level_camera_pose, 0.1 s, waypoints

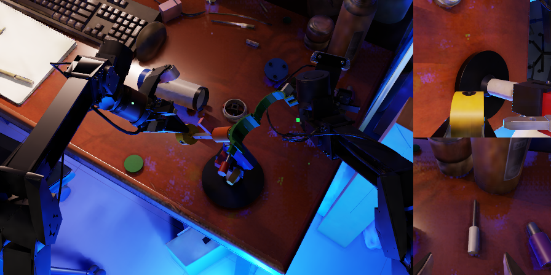R 229 827 577, 25 54 80, 95 2 -31, 57. L -76 768 440, 73 68 -5, 62 -69 -37, 24. Camera 879, -3 88 48, 100 3 0
R557707394525554580595502469057 L481692360573568495562431463024

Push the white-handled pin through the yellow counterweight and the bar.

R558711394526557578595500469058 L481692358572569493563430465000
